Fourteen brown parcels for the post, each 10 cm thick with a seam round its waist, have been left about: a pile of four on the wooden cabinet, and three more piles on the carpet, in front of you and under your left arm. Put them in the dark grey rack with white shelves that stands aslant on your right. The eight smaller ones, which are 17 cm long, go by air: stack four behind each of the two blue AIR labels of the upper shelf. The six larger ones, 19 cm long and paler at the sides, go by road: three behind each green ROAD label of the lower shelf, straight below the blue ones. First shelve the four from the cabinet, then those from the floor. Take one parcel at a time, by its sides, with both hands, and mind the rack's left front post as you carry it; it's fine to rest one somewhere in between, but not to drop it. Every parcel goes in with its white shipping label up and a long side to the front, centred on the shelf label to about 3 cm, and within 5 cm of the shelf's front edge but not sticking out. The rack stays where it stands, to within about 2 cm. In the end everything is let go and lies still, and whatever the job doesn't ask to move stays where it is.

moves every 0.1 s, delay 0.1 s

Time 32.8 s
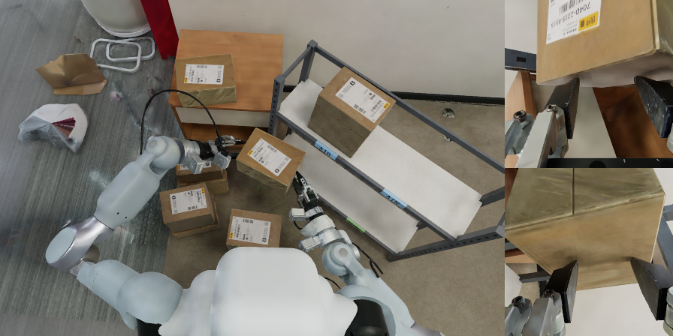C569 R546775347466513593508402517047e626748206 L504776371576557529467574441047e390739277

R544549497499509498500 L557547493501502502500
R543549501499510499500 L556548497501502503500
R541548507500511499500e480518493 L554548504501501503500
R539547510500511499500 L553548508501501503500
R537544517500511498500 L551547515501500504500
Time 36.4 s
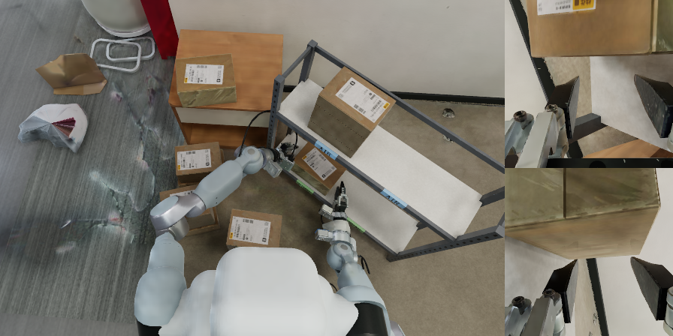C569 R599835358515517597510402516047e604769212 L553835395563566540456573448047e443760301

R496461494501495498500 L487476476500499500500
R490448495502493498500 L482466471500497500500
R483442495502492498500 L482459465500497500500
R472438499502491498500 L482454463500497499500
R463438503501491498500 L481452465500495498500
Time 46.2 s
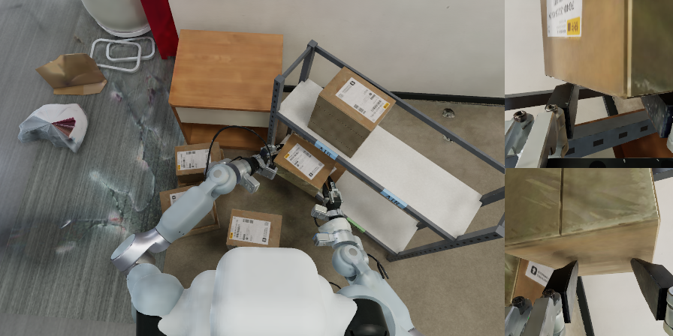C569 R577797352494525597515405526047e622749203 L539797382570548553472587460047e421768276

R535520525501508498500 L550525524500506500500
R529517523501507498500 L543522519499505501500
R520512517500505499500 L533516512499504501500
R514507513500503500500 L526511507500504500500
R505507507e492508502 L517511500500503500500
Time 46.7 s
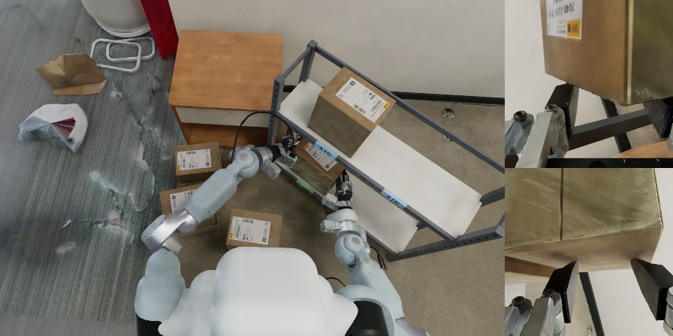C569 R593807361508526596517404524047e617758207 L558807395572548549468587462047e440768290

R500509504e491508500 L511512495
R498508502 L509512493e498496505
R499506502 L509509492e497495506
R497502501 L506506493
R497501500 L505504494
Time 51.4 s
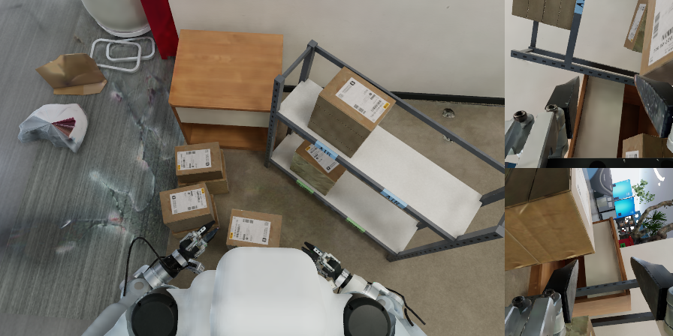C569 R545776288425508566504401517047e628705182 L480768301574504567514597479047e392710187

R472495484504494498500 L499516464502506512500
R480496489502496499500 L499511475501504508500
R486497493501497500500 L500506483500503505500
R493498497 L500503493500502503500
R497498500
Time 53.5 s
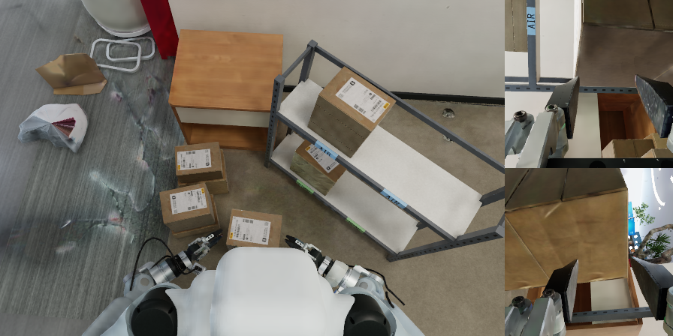C569 R534788297420507559500401511047e628727190 L484788302579515560495598482047e391721192

R491508508 L510508507
R489504504 L511504503
R488502501 L511502501
R489500500 L510499500
R490499500 L510498499
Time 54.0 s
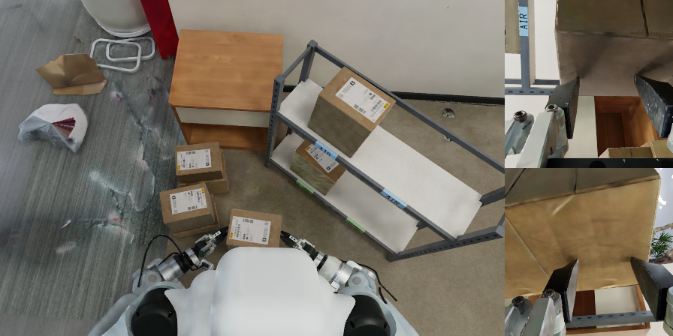C569 R530791301420507560500401512047e626733191 L488792304578515560495598482047e392727194

R492492498e503497502 L509491498
R493486497e506491502 L508485496
R493479495 L508478496
R493475496 L508474496
R493482496 L508481496
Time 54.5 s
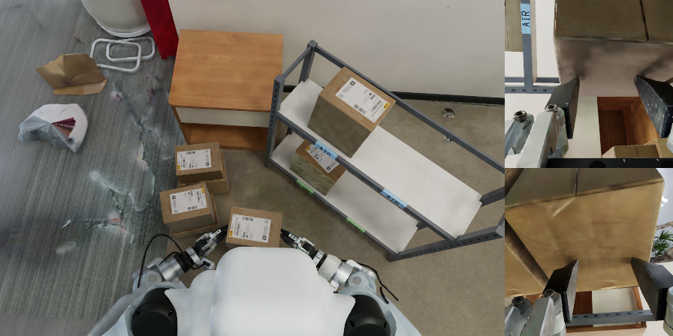C569 R530787302421508560499401512047e627731191 L488787305577516561494598481047e392726193

R493491496 L508490496
R494495495 L508495495
R494495495 L508494495
R493495496 L508494495
R493495496 L508494496
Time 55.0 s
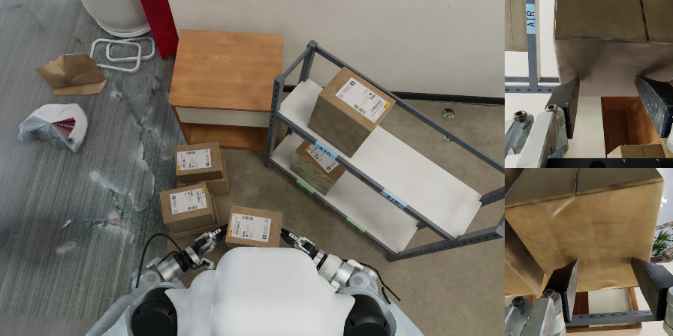C569 R530785302421508560499401512047e628729191 L488785305577516561494598482047e391724193

R494495496 L508494496
R494495496 L508495496
R494495496 L508494496
R494495496 L508494496
R493495496 L508495496
R494495496 L508495496
R494495496 L508494496
R500491499500500501500 L514490499501504498500
R506487502500501501500 L521486503501505498500
R517480507501503501500 L532478509500508497500
R525474511501505501500 L540472513500510497500
R531467514501506500500 L547464517501512497500
R535463515500507500500 L551461518501513497500
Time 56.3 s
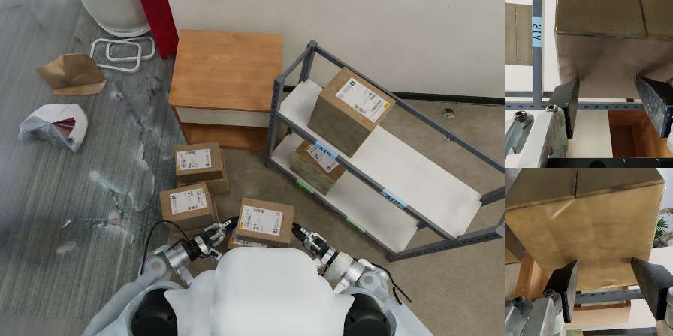C569 R541777306426508567500401512047e630721189 L499779311583516554494598481047e390732201

R535462513501507500500 L551458517502513497500
R532463510501507500500 L549459514502512497500
R532461508500508500500 L549457511502511497500
R532459506500508500500 L549456510502511497500
R533455504501509500500 L550452508502510497500
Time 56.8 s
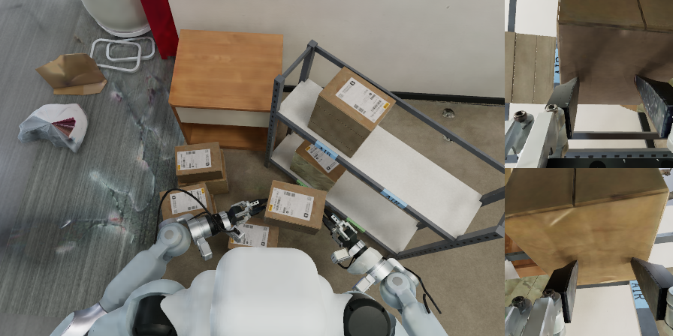C569 R563760314440510579501401513047e625705179 L522761321591514538493598481047e394752223

R534453502501509499500 L551450506502509498500
R534451499501510499500 L552448502502509498500
R534451497501510499500 L552448500502508498500
R535454496501510499500 L553451499501507499500
R536456496500511499500 L554453498501507499500
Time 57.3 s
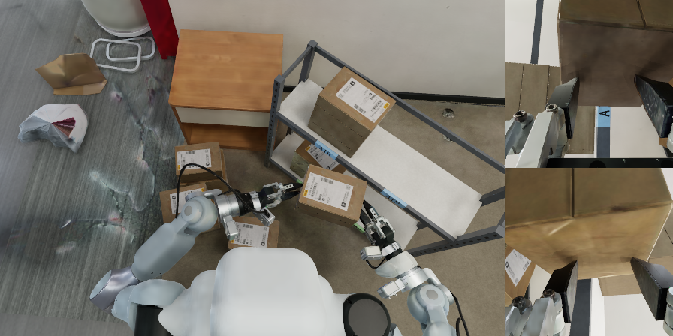C569 R585740314457510590503401512047e610692166 L544741326595513528492598483047e408768250

R539462496500511499500e463493481 L557459499502505499500
R541467497500511499500e468505484 L560465502501504499500
R545473501501512499500 L563473503501504500500
R546480503500513498500 L564481507e548486556
R547492507499514498500e496522496 L565493511501501501500e539479551
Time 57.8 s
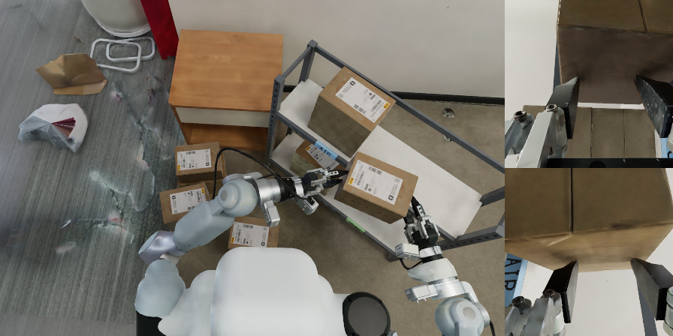C569 R614721313485511598505401512047e595688158 L575722329596512523491598484047e439772282

R545500511500515498500e502537498 L565501516502500502500
R541504516501516499500 L561507520501500502500
R535510519500515500500 L556513523501499503500e531477532
R524513518500511501500e521523510 L545516522501498503500e519475530
R518512516501509500500e518523510 L538515517501498502500
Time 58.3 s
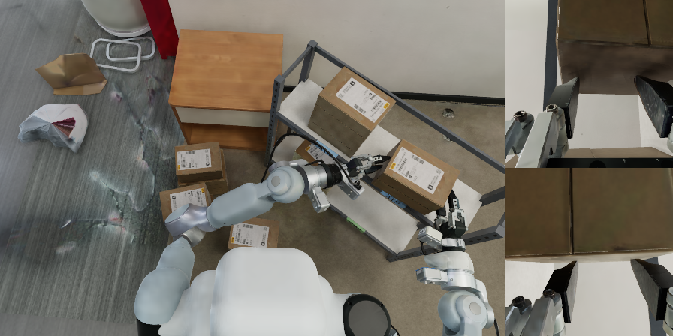C569 R640724318517513598506401512047e599697159 L603724341595515527489598486047e457763299

R511509512501506500500 L529511509
R505506509500504501500 L521508504501500501500e505482518
R498507506 L513508499e495482518
R493510504 L507511495
R492509504 L504511493
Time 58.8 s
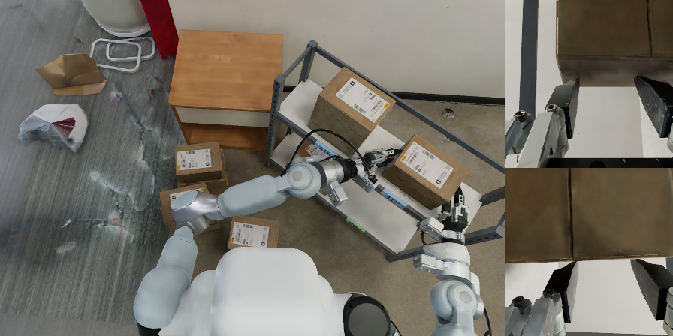C569 R648729321528513595507401511047e604703163 L613729347594516531488598486047e461756307

R493507504 L504508492e493491508
R493504503 L504505492e491486512
R494501502 L503502493
R498499499 L499500497
R503499496 L495500500
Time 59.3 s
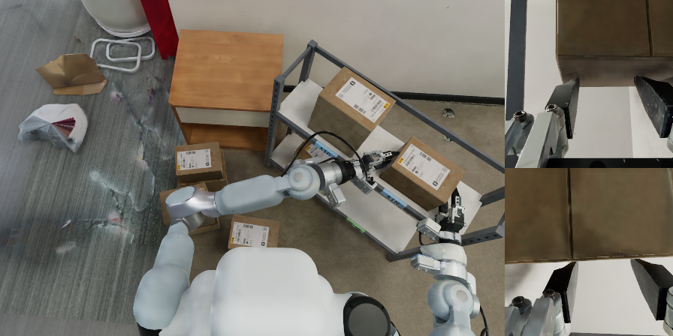C569 R648732321528513595507401512047e605704163 L613733347594516530487598487047e457753310

R507499494 L492499503e486487509
R511499492 L491498506e484484511
R508501494 L494499505
R504501497
hold
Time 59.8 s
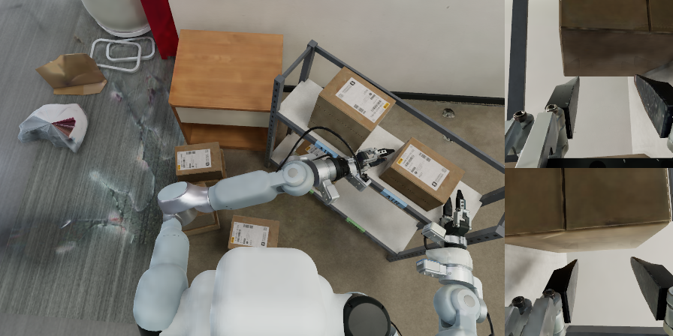C569 R650732319526513596507401511047e603703162 L609733349594516529487598487047e452749313

hold
hold
R496501492500499500500 L493496497497499499500
R491502484500497501500 L485492493494498498500
R482505475499495503500 L472484488490497495500
R475507469498494504500 L463478484486496493500e472507489
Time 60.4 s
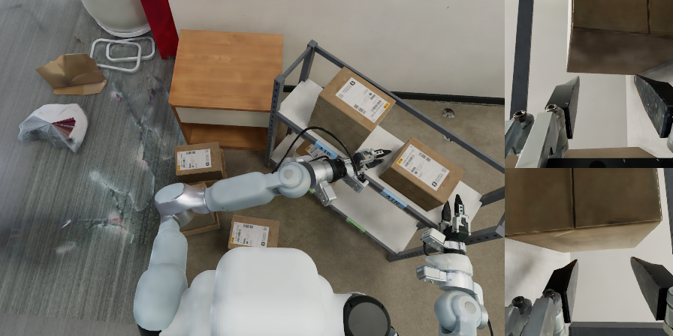C569 R647733314523513597508401511047e598701159 L605731347594516530489597480047e448750311

R469511467497492505500 L454473483483495491500e467509485
R464515468496491506500e462486488 L449469481481496490500
R464521473496491506500e470491492 L446471483481497489500
R463524479495491506500 L445471488481497488500
R462532487494491507500 L442477494482497487500
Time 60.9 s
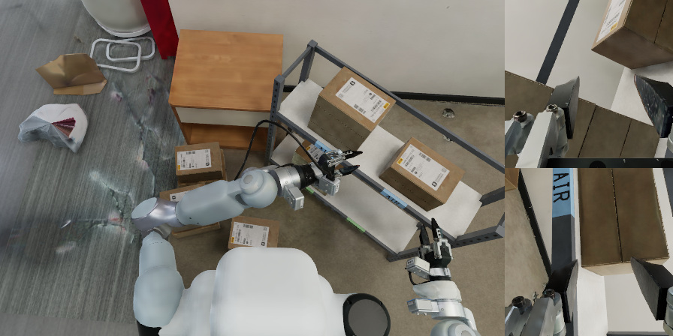C569 R629740300506520598515403519047e582694154 L580719340594513532506585447047e432757300

R460538494493490507500 L439480498484497485500
R458544502493490508500 L438492502487498484500
R460548508492491508500 L438500505490498483500
R462546509493492507500e533513510 L444515505494497485500e471515425
R463541508494492506500 L450522503498495487500e477509426
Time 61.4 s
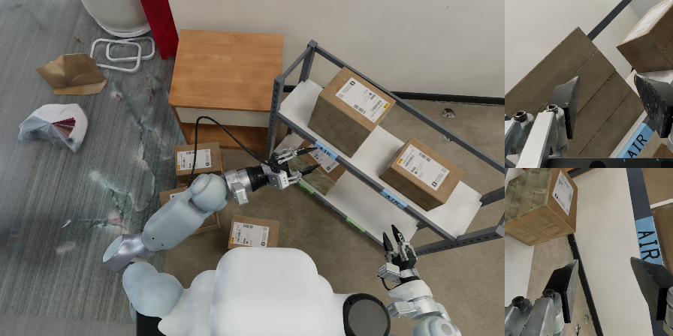C569 R611759299488531594522408533047e586694155 L552712339595497531526565429047e415765276

R464537504494493505500 L457533497500494490500
R465534502494493504500 L460539494503494493500
R463530499495492505500 L462547488504493496500
R461529497495492504500 L463553486505490498500
R460526494495492504500e520507511 L467556480506490502500
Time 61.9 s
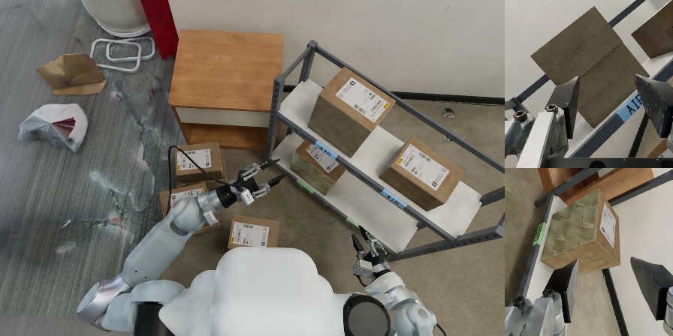C569 R589780301470539587524415546047e600701160 L528729336588477541546564438047e402763238

R460522494495492504500e521505512 L469558478506489505500
R462519493495492504500 L470554477506489507500
R464516493496492503500 L472552476504490509500
R466513493497492503500 L473548475504490511500
R466511492496492503500 L473547473504490513500
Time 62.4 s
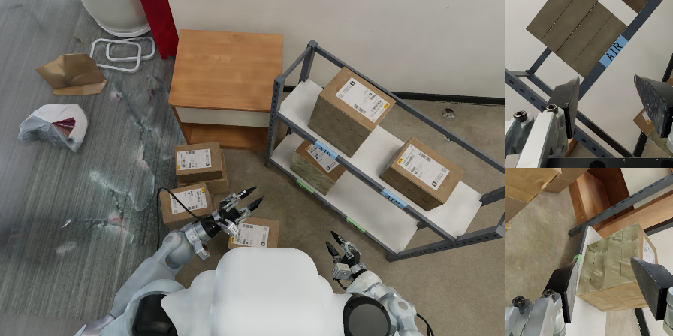C569 R570790298455543578522420556047e608705165 L512754325582480553547577457047e399753210

R465510490496491503500 L471547470504491515500
R463507490497491503500 L469547467504491517500e492460469
R462505489497491502500 L467546465503492519500e487454475
R461503488497491502500e515506513 L467545461502494520500
R463500489497491502500e515506513 L466541463502495520500
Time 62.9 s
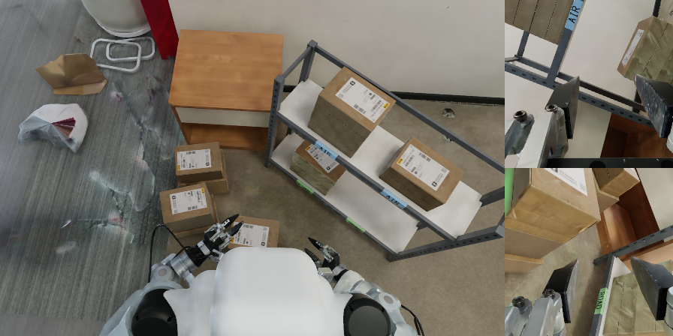C569 R551795293442546567516425565047e614709169 L497777309576498564526593473047e397735193

R465500488497491502500 L466539464501496520500
R472499491498492502500 L471531470501497516500
R477499492498494501500 L475525474501498513500
R484498495499496501500 L481518482500499510500
R488498496500497501500 L486514487499499507500
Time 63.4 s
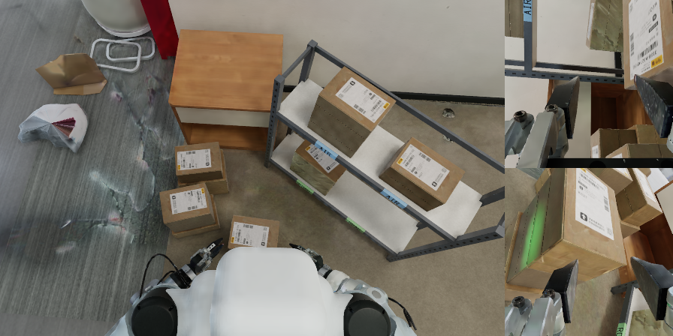C569 R537795288432547557510429570047e619712174 L483792294571516569500598478047e397718184

R494499498 L493507494500499503500
R497499499 L497504498
L499502499
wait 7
R500507504 L500507504
R501513509 L501513509
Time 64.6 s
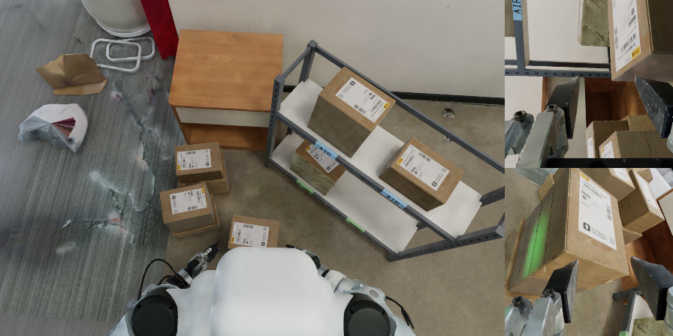C569 R534795287431546555508429570047e620714175 L480795292569519569496597478047e397717183

R504525515 L501523516
R505533519 L502530520
R504535520 L503532520
R501533519 L504531519
R498527517 L506525516
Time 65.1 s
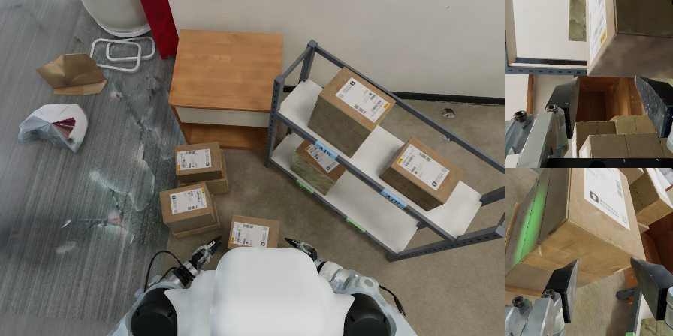C569 R535808295430546555508429570047e620728181 L482808300569519570496597478047e400731187

R497522514 L508520513
R495515510 L510513507
R493511506 L511509504
R490506503 L511504502
R490503502 L511501501
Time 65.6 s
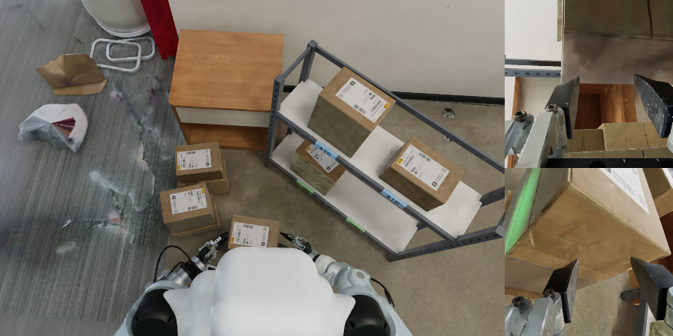C569 R532816300431546555508429570047e618738185 L486816304569519569496597478047e404741190

R491500502 L510499500
R491498501 L510497500
R492492499 L510491499
R494486498 L509484498
R494478497 L508477497
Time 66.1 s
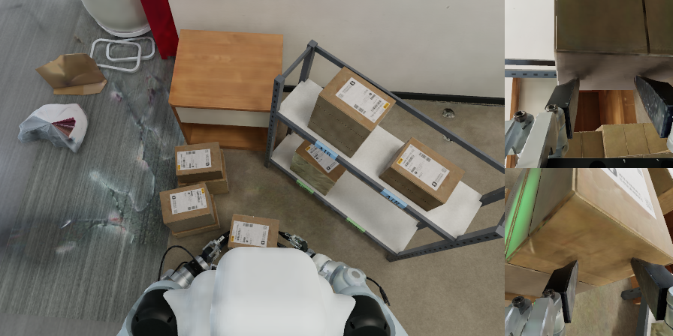C569 R530816302432548556508429570047e616741186 L488816305568520571495597477047e405742189

R493474498 L507473498
R493481498 L507481498
R494489498 L508489498
R494494498 L508494498
R494494498 L508494498
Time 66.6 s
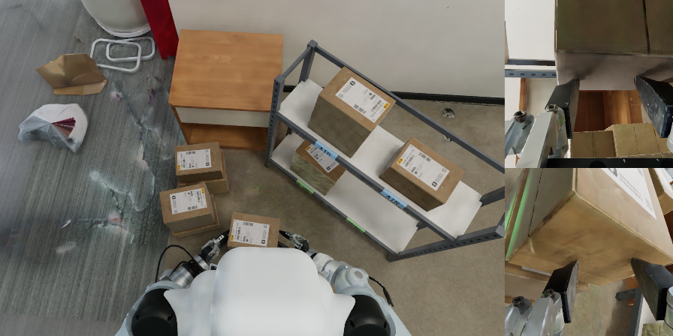C569 R530810302432548556508429570047e618737185 L488810305568520571495597477047e403738188

R494494498 L508494498
R494494498 L508494498
R494494498 L507494498
R494494498 L507494498
R494494498 L508494498
R494494498 L508494498
R494494498 L508494498
R494494498 L508494498
R494494498 L507494498
R500488501 L514487501500504499500
R505482504 L520481505500506498500
R515470510501500503500 L530469513501508497500
R523462512501500504500 L538462517501510497500
R531454516502500504500 L547451520502512497500
R534449518502500504500 L551446521502513497500
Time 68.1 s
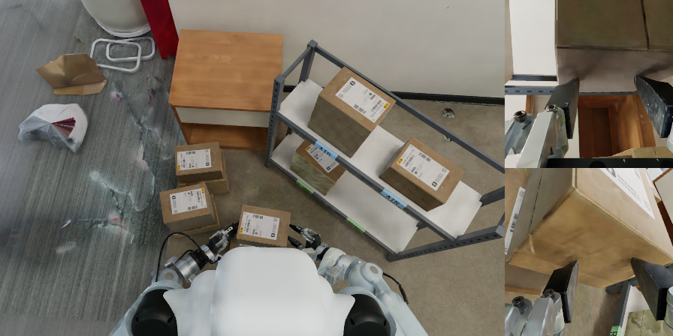C569 R540800306432546557511430571047e623729186 L499800311575521563493597476047e402742194

R535446517502501503500 L552441520502514496500
R534445515502501503500 L551441517501514496500
R532443512502501502500 L549439514502514497500
R532442510503501502500 L549438511502514497500
R530440506503502502500 L548436508502514497500
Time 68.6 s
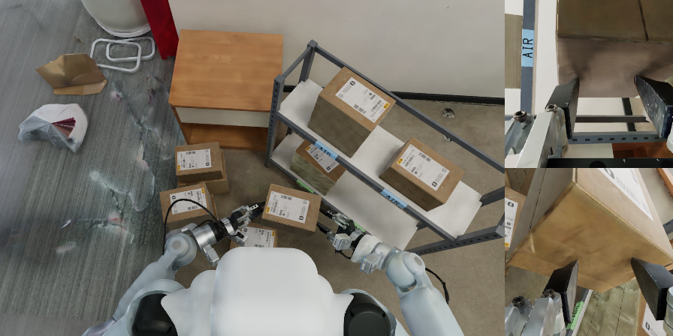C569 R562775314433543560518431570047e627715183 L521776323586519547492597477047e403757213

R530439504503503501500 L547434504502514497500
R528437500503504500500 L545433500502513497500
R527436496502504500500e480494478 L544433497502512497500
R526437494501505499500e478497479 L544433494502512498500
R526437493502506499500 L543432492503511498500
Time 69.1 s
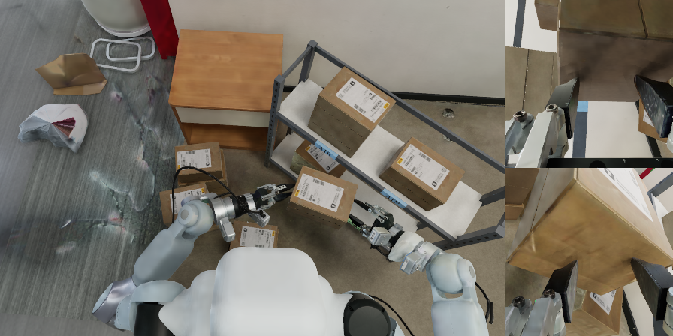C569 R581746314439542567525431567047e619708174 L541746327594517530490597477047e413770245

R526438491502507498500 L543433490503510498500
R527440491501508497500 L544435488502510499500
R530443493500509496500 L547439490502509499500
R532444494499510496500 L549442491502508499500
R536451499499511495500 L553450495502507500500
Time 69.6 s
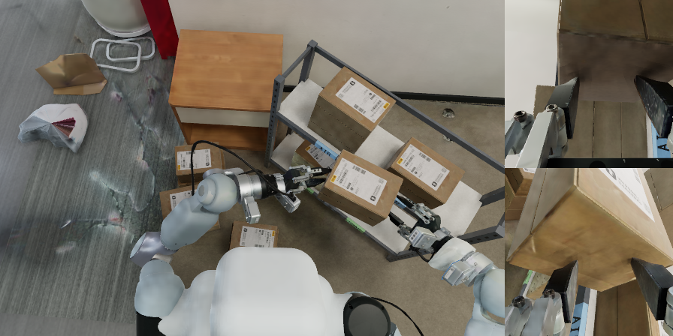C569 R599716309453545576534430563047e612704167 L562716328597516520488597479047e434770282

R540457504499511495500e511488507 L557456500503505501500e536458567
R543471511497511495500e518487513 L561471508502503501500e529455558
R545481516497511495500 L562482513502501502500
R545494521496510495500 L563497517502499503500
R546501525496510495500 L563503519502499502500e531467527
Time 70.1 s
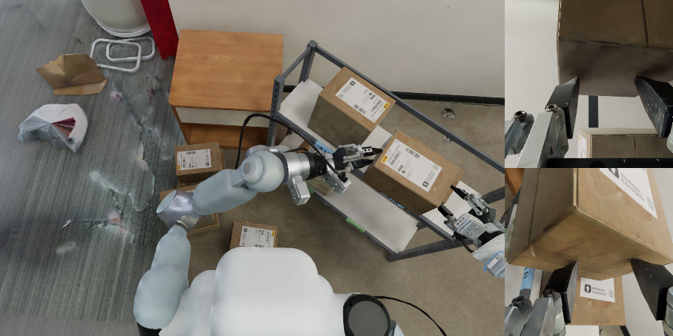C569 R623701312475552581541429558047e617698170 L587700335597517520486597482047e453754308

R538506523497508496500e525502524 L554509517501499502500e517465525
R530508520497505497500e523511524 L546510513501498502500
R518505516499503499500 L533508507501499502500
R511504511499502499500 L524506500e501468517
R502506507 L514506494e495478511
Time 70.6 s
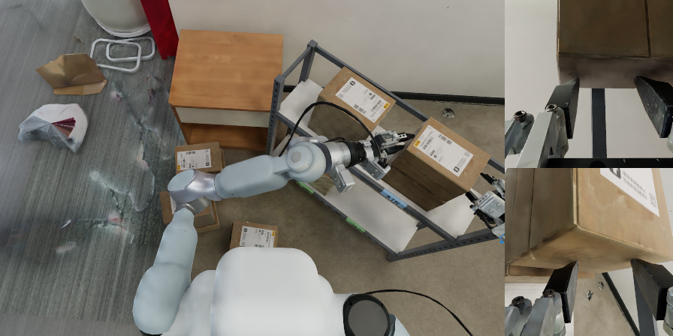C569 R646704321494559580544429555047e627696180 L611704347594519527485597482047e462738320

R494510505e503511504 L507510492
R492510503e502513502 L504510490
R490507503 L503508490e492491504
R492504502 L503504490e490485506
R493502501 L502501491
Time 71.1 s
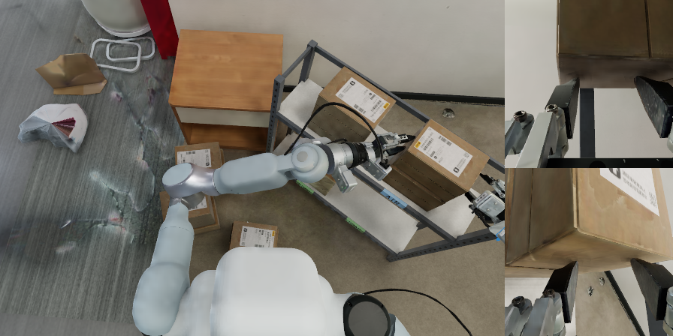C569 R647709322495560580545430555047e628698181 L613708348594520527485597482047e459733322

R499499498 L498499493
R503499495 L493498496
R508499493 L491498500e485487504
R511499492 L490498505e483484505
R508499495 L493499505
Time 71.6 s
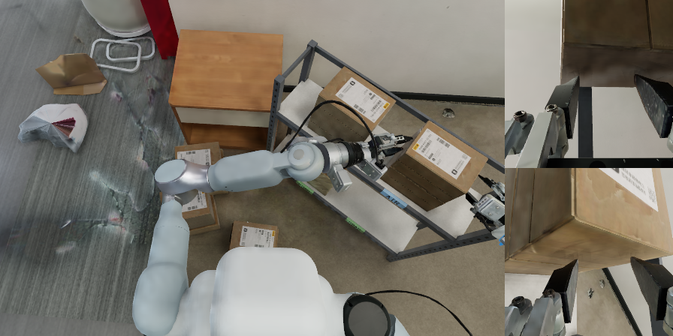C569 R648709320493559580543429556047e627699180 L611708348595519525485597483047e455729324

R504499498 L498499500
L500499498
L499499498
hold
hold
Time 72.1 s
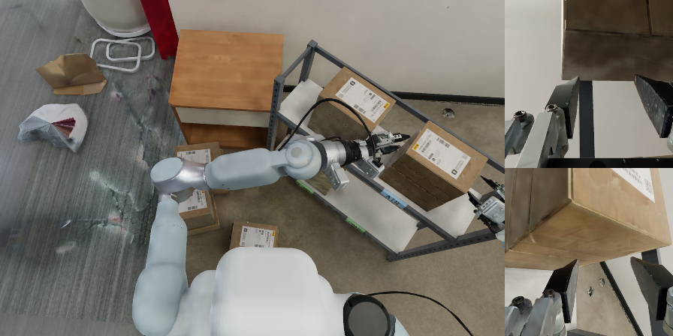C569 R650709319493559580544429556047e626699179 L609708348595520525484597483047e452727324

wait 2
R495504492 L492496498497498498500
R491508485499499500500 L485492495494497497500
R481515474497497499500 L471486491490497494500
R474521466496496499500 L461481488486496491500e470513490
R469528463495495500500 L451479487482496490500e464518484
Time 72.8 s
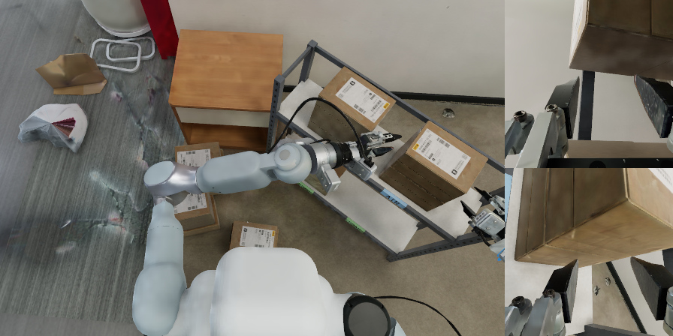C569 R646712313492561579543430558047e621700174 L603705347595518526489596474047e448730323

R465533463494494500500 L446477483481497489500
R463538468494493501500 L442478486481497487500
R462541474494492501500 L441482486481498487500
R461547483493491502500e480492487 L438489490481499486500
R459551490493490503500e489487493 L436495492482500485500
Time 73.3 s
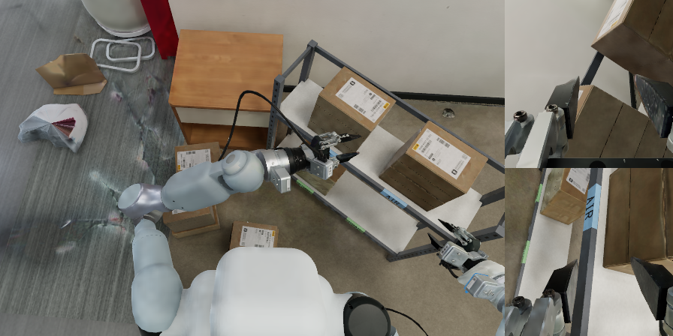C569 R627732295482569570536438570047e605705163 L572696340596508526510578438047e427744308

R460555499493490504500 L438508496486500486500
R461556508494490505500 L440516497489500487500
R460555513495489505500 L446530497492499489500
R460553515496490505500 L450537497495499491500
R459550514497491504500 L457548492497498494500
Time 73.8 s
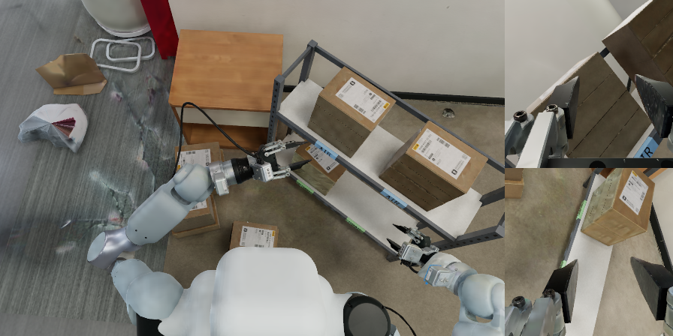C569 R609760298466574559526448581047e610703166 L542702337597490524525560424047e405757275

R459549512498492504500 L460554492499496496500
R460545509500493504500 L467560488501496498500
R462542506501494503500 L470563489502495501500e487490439
R463538502502495503500 L474566487501494503500
R463535500502495503500e507514510 L475565486502492505500
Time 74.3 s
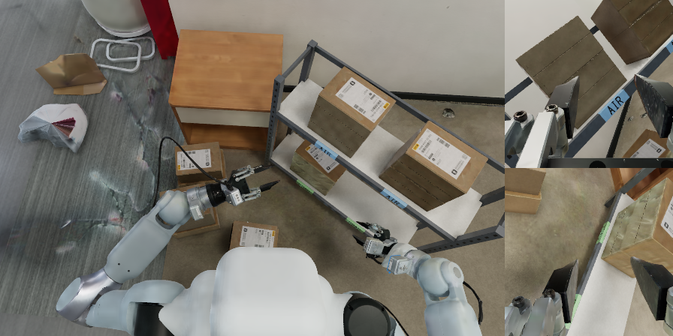C569 R590784303456572554518448584047e621707175 L524729332594485529532562428047e392754242

R463532497503495502500 L478566483502492508500
R464529496504496502500 L480565482502492509500
R464527492504496503500 L480564481501492510500
R464526491504496503500 L480565481501491512500
R465524489504496502500 L479563479501491514500
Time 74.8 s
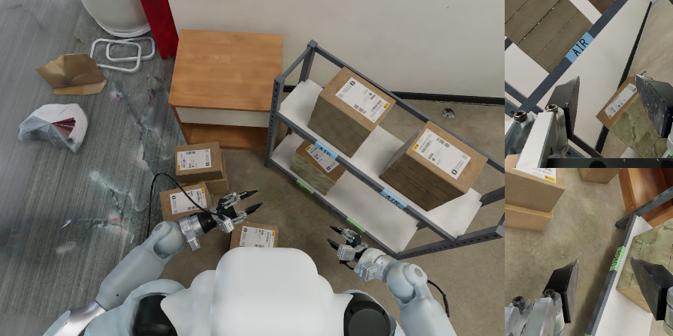C569 R572800302450567555513443581047e623714178 L513762323591497542531572438047e390746220

R465522488505496502500 L478561477500491515500
R464521486506497503500 L474560475499491516500
R464521485506497503500 L472558473498491517500
R464519483505497503500 L469557472498492519500
R465518483506497503500 L468554470498493520500
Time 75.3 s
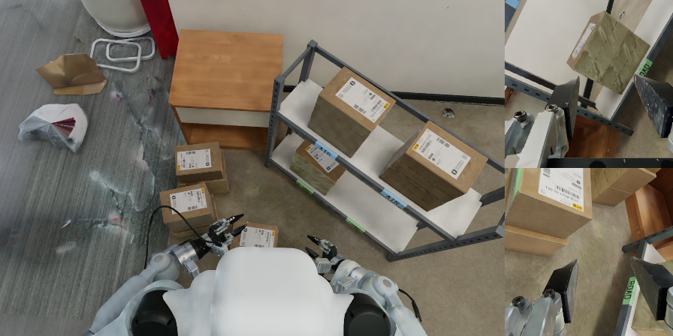C569 R556810297444560558509435576047e619721176 L502789312582519554519580443047e391737203

R467517483506497503500 L467549470498493520500
R469517482505497503500 L467545470498493519500
R474513485504498503500 L472536474498494515500
R479511488503498502500 L476530478498496512500
R486508492503499501500 L482522485498497509500
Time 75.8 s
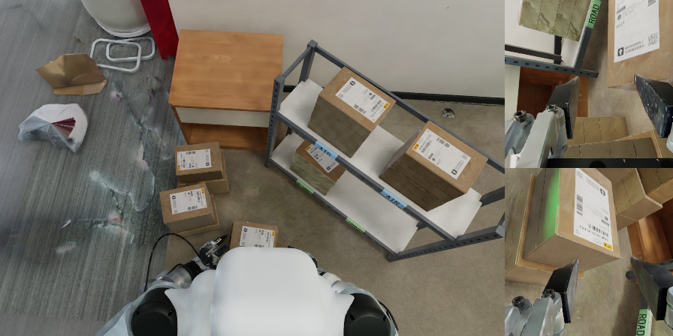C569 R538819288438551560508428569047e610728173 L485815298563546562495582443047e393725191

R491505495502499501500 L486516489499497507500
R496503497 L493508494500499504500
L497504497
L498502499
L499502499
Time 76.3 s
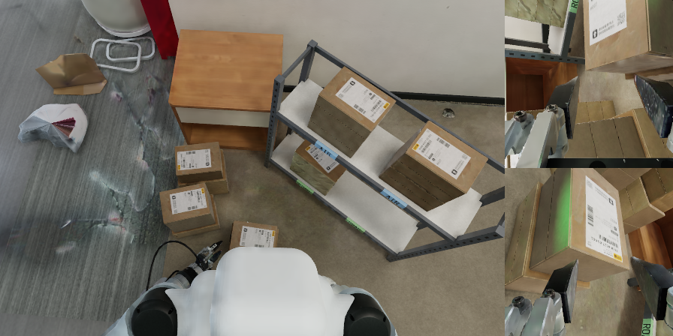C569 R535820286437549561507426567047e608730172 L480819294557551564490582443047e394723189

L498502499
L498502499
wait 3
R501507504 L500507504
R501513508 L501513508
R502523515 L502523514
R503531518 L503530519
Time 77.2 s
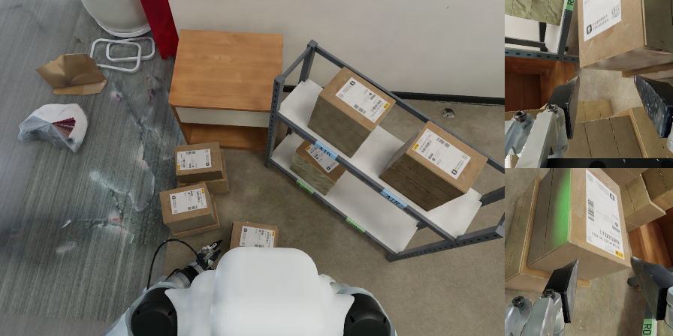C569 R535824289437548561507426567047e608734174 L480824296557552563490581443047e395727190

R502533519 L504532520
R500533518 L506531519
R497527515 L508526515
R496522512e500518516 L508521512
R493515508e501512513 L511513507
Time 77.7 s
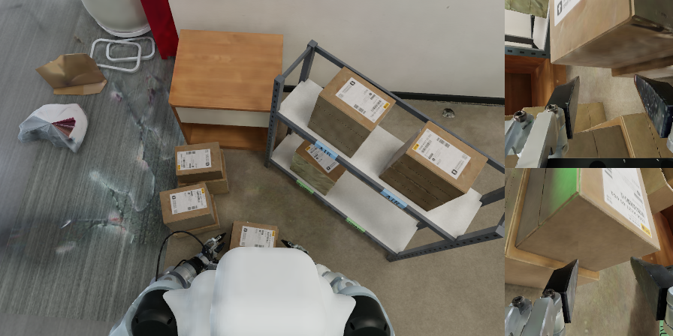C569 R535838298437548561507426567047e605748182 L483838305557552564490581443047e401742195

R492510506 L512508504
R490504504 L513504501
R489502502 L513501500
R490500501 L512499500
R491498501 L511497501
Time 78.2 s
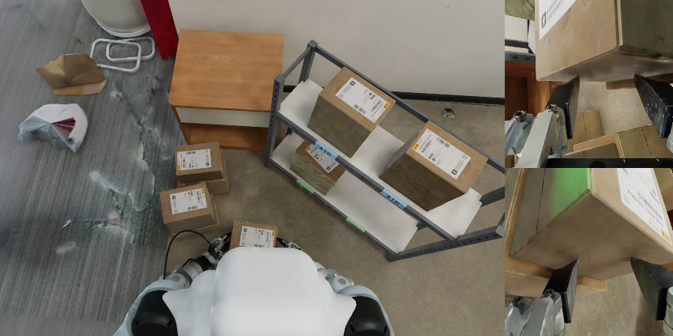C569 R530842300437548561507426567047e603752185 L487842306557552563490581442047e404747196

R492492500 L510491499
R494486499 L510485498
R494478499 L510477498
R495474500 L509473499
R494481501 L509481499
